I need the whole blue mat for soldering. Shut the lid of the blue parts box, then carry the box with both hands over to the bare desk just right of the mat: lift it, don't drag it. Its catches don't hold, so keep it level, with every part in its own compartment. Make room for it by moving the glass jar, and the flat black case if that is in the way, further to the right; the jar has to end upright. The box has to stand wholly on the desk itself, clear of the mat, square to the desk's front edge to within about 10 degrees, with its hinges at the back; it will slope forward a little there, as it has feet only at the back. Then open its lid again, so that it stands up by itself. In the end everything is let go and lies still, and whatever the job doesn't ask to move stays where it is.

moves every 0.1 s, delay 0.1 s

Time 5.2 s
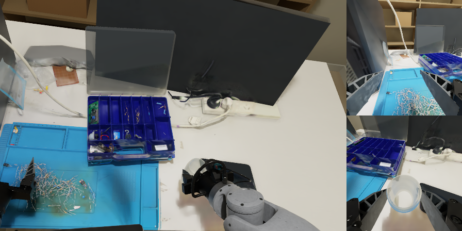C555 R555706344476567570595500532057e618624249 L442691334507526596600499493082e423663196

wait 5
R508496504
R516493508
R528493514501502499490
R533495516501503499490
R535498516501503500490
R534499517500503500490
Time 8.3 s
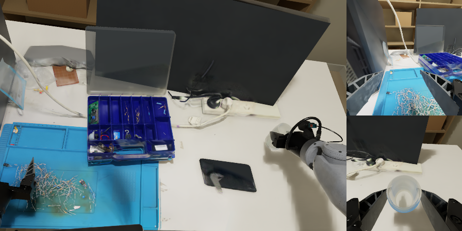C555 R629703382489567574599501514057e616618271 L442691334507526596600499493082e423663196

R520502510
R513508507
R510511506
R508513503
R507510502499501498490
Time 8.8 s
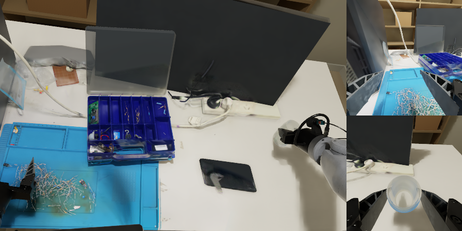C555 R635706385490567574599501513057e613618281 L442691334507526596600499493082e423663196

R505508502
R503504502
R502504502
R501504502
R500505502
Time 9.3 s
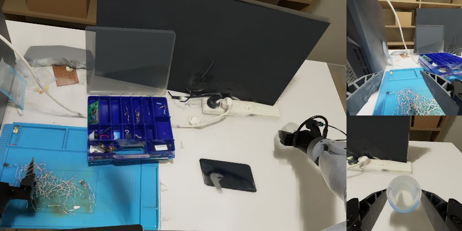C555 R637710386491567573599500512057e612620284 L442691334507526596600499493082e423663196

R500505501
R500504501
R501502501
hold
hold
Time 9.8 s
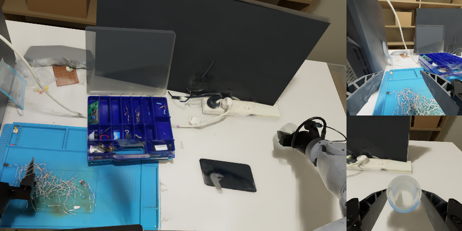C555 R637711386491567574599500512057e611621286 L442691334507526596600499493082e423663196

hold
hold
R500501499500500500526
R500501499500500500526
R500500500500500500519
hold
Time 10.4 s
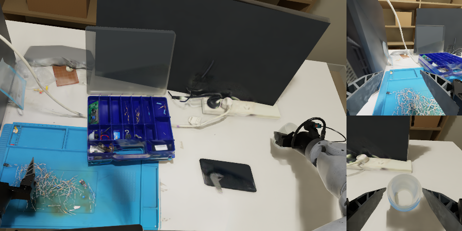C555 R637711386491567574599500512081e611620285 L442691334507526596600499493082e423663196

hold
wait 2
R500489501
R500479501
R501467502
R501462501
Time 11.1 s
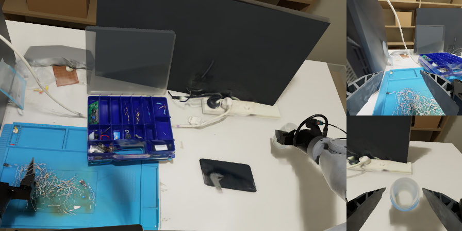C555 R637706385492569572599499513082e613619281 L442691334507526596600499493082e423663196

R497460501501498500500
R492461499501496499500
R481473495499490497500
R473485490497486496500
R470496488496484495493
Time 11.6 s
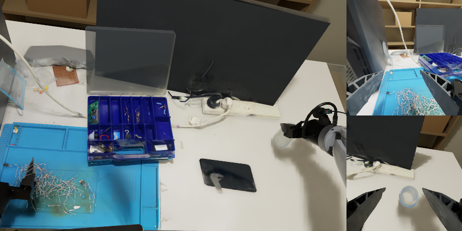C555 R630693382486572567596494527082e616617271 L442691334507526596600499493082e423663196

R469500488496484494493
R469504486495483494492
R468504487495483494500
R470504487494484493494
R469504486494483494500
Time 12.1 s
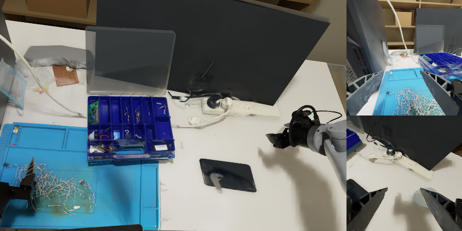C555 R615696374477581554582486555071e617618267 L442691334507526596600499493082e423663196

R469503487495483494494
R469504487495483493500
R467504487495483493495
R468504487494482493500
R468504486494482493494
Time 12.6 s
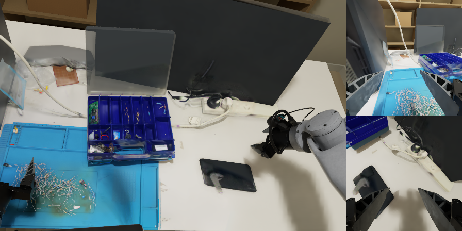C555 R600699366474589537559484579063e617617269 L442691334507526596600499493082e423663196

R468504487494483493500
R468505486494483493494
R469506486494482493500
R469507484494482493494
R468507484494482493500
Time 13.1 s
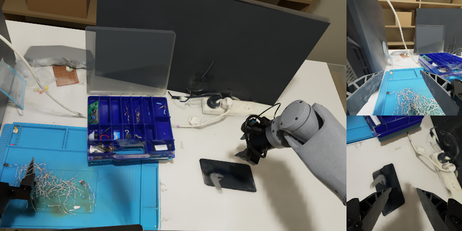C555 R586701359477595520530487594054e615614275 L442691334507526596600499493082e423663196

R468507484494482493495
R469507485493482492500
R469507484493482492494
R470507485494483492500
R481505490496489495500
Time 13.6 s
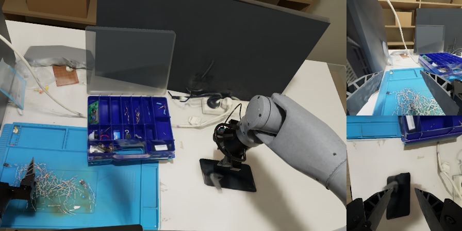C555 R571704351487599505499495600046e611610284 L442691334507526596600499493082e423663196

R485508493497493497500
R486511494498494497500
R485512493498494498500
R488510494498495498500
R493506496498497499500
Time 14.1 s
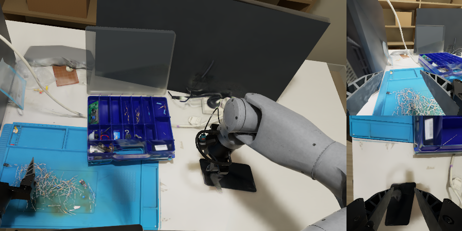C555 R564708349491600500489499599045e608608291 L442691334507526596600499493082e423663196

R495505497
R496506498
R496507499
R496506499500499499500
R497505499
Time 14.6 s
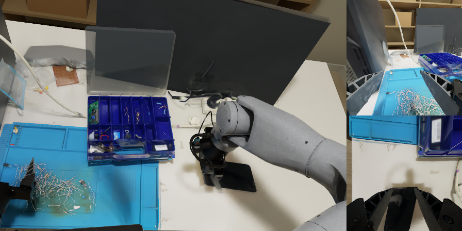C555 R562711348491600499487500599045e606609293 L442691334507526596600499493082e423663196

R497505499
R497505499
R497503499
R498501500
hold
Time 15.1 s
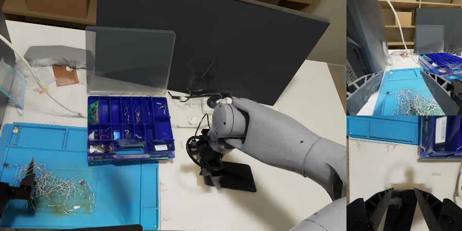C555 R561713348492600499486500599045e605609295 L442691334507526596600499493082e423663196

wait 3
R501508500
R502516500
R503523499
R504526498
R510518498
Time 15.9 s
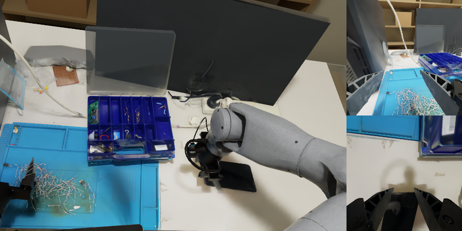C555 R562721348492600500487499599045e605611296 L442691334507526596600499493082e423663196

R515510499
R524504500500500498500
R531502497500500496500
R535500497500501496500
R536499498500501496500
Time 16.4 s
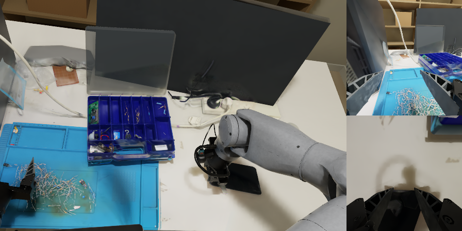C555 R574723348496600499486500599045e606612294 L442691334507526596600499493082e423663196

R537499498500501495500
R536499498501500495500
R535499498501500496500
R536500497501501496500
R536500497501501496500
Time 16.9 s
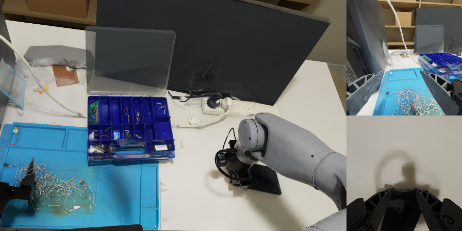C555 R591723347504600501486500599045e609612289 L442691334507526596600499493082e423663196

R533499497500501496500
R522499498
R517499499500500498500
R517500498500500498500
R517500498500501498500
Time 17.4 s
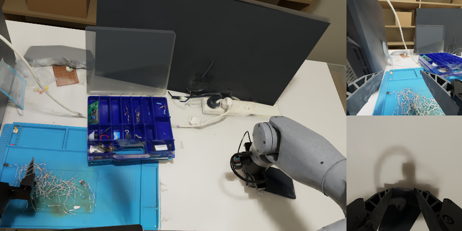C555 R603723347509600501486500599045e611613285 L442691334507526596600499493082e423663196

R514500498
R511500499500500498500
R509500499
R508500499
R508499499
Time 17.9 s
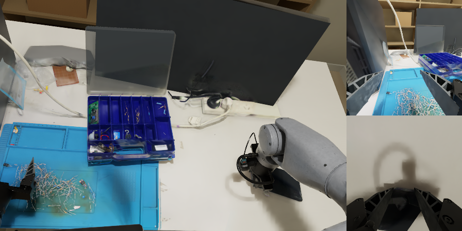C555 R608723346511599501486500599045e612613284 L442691334507526596600499493082e423663196

R507499499
R507500499500500499500
R507500499
R504500499
R502500499
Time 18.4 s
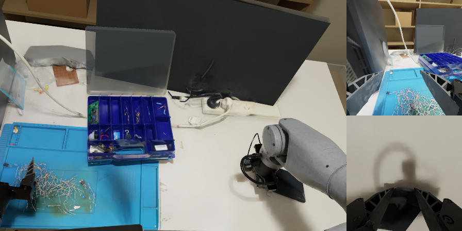C555 R610723346512599501486500599045e612613283 L442691334507526596600499493082e423663196

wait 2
R497490499
R493481499
R487473506
R484469511
R482468516
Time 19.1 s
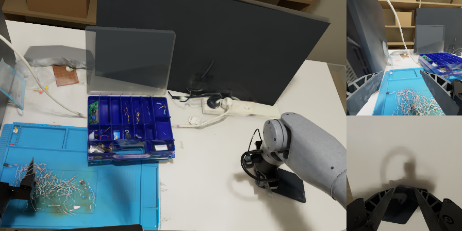C555 R606714347512599500486501599045e613612281 L442691334507526596600499493082e423663196

R482469516
R480471517503499500500
R478473519503499501500
R476475519503499501500
R476476520503499501500
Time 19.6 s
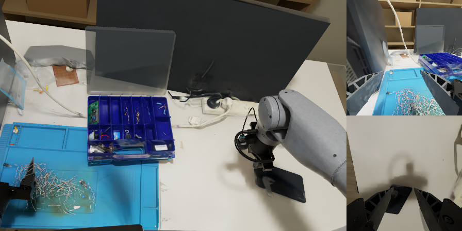C555 R597700354511599504486498599045e611608284 L442691334507526596600499493082e423663196

R474479520503498501500
R474481521504499501500
R473483521504499501500
R472483521504498501500
R472484521504498501500
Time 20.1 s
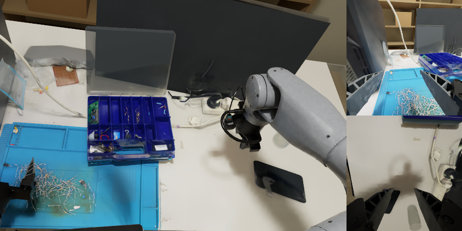C555 R584691364509599510485492598045e607604290 L442691334507526596600499493082e423663196

R473485521504499502500
R473485520504499502500
R473485520504499501500
R473485521504498501500
R472485521504498501500
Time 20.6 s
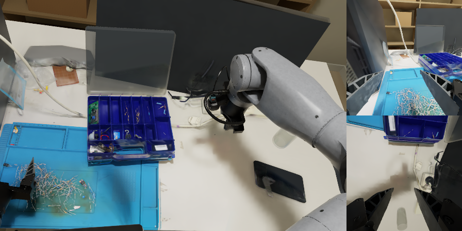C555 R570683374505598517483484597045e602600297 L442691334507526596600499493082e423663196

R472485520504499501500
R472485520504499501500
R472485520504498501500
R472485520504498502500
R472485520503499502500
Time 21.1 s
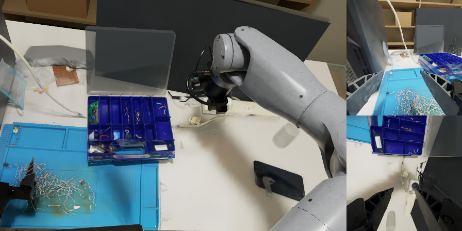C555 R557676384502597524482477596045e594597304 L442691334507526596600499493082e423663196

R473485520503499501500
R472485520504499501500
R471485520504499502500
R471485520504499502504
R471485520504498501500
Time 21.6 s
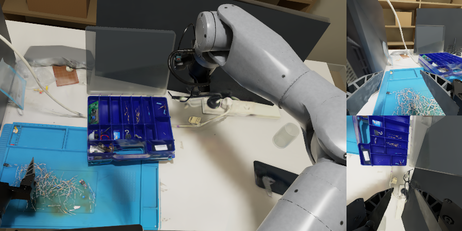C555 R543668394499595530482470594046e586595310 L442691334507526596600499493082e423663196

R471486520504498501500
R471486520504499502500
R471486519503499502500
R471485519503498501500
R470485519504498501500
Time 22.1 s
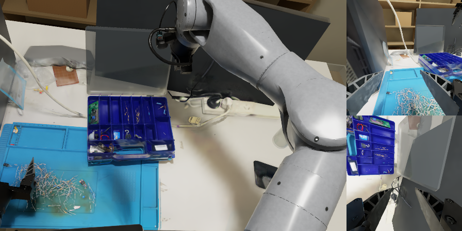C555 R530660404496593536481464591048e575594316 L442691334507526596600499493082e423663196

R470486519504499502500
R470486519504499502500
R472487518503498501500
R480492511
R484494509502499501500
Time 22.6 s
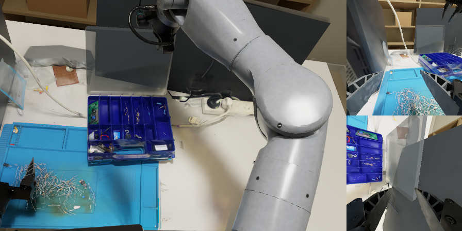C555 R518653412493591542480458588048e563594320 L442691334507526596600499493082e423663196

R484493510
R484493510502499501500
R485495507
R491498504
R492498503
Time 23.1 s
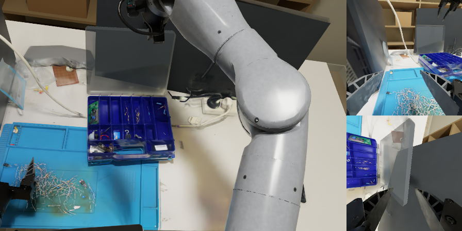C555 R512650416492589544480455587048e557594321 L442691334507526596600499493082e423663196

R493498503501500501500
R492498503
R494499502
R494499502
R494499502
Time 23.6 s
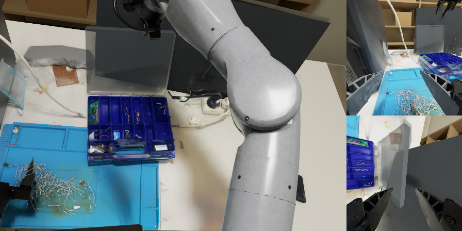C555 R510649418492589545481454587048e554594322 L442691334507526596600499493082e423663196

R493498502500499501500
R494499502
R497500500
R498502499
R498501499
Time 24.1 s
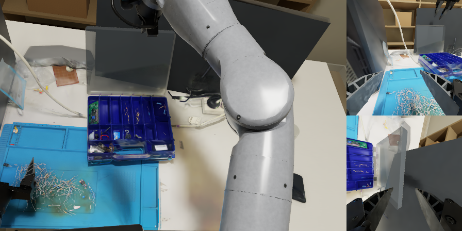C555 R508648419491589546480453586048e551595322 L442691334507526596600499493082e423663196

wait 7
R500510502
R500519505
R501529507
R501533508
R501534504
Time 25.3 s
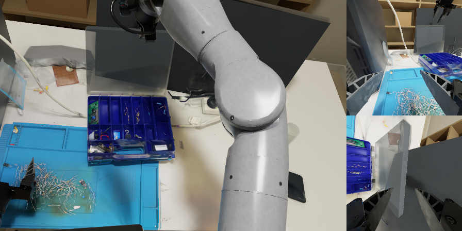C555 R508657422490588546481453586048e551599323 L442691334507526596600499493082e423663196

R501531501
R502520500
R503512500
R503500493501500500500
R504495484502500500500
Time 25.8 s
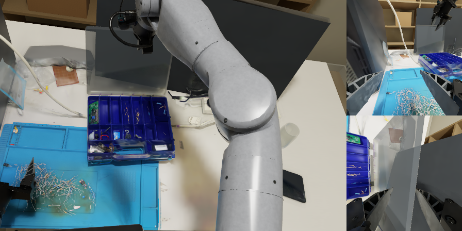C555 R508666421490588546481453586049e554602323 L442691334507526596600499493082e423663196

R508489475505498501500
R511488470507497501500
R515490468507497502495
R517492468507498502495
R518496468507498502493
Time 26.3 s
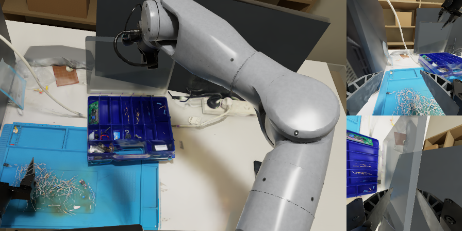C555 R512662406486583554478444580045e574598317 L442691334507526596600499493082e423663196

R517499468507498502495
R518502468507497502500
R519503468508496502500
R519505468507496503500
R519506468506495503500
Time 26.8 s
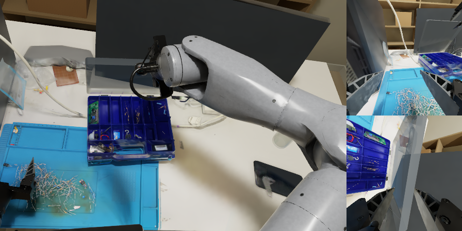C555 R519663391479574564475433570041e594600305 L442691334507526596600499493082e423663196

R517510469506496502500
R516512470505497502500
R515516470504497502500
R515518471503497503500
R514522471502497502500
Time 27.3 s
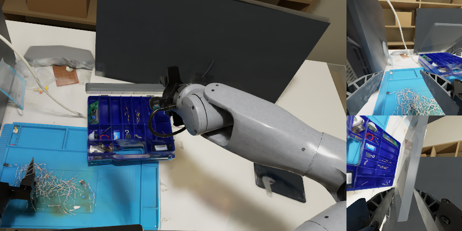C555 R526669376471567569473426561041e607607291 L442691334507526596600499493082e423663196

R515523473502497502500
R513525474502497502500
R514527476502498502500
R511530478502497502500
R511532480502497502500
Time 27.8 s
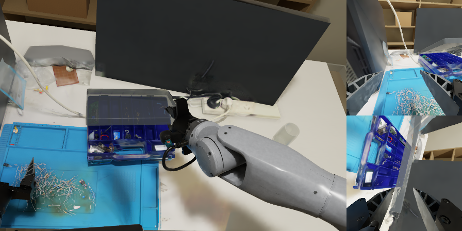C555 R532681365465562570471421554041e614614278 L442691334507526596600499493082e423663196

R508533481501497502500
R505534482501497502500
R504531483501496501506
R504530483500496500506
R504521482500498500507
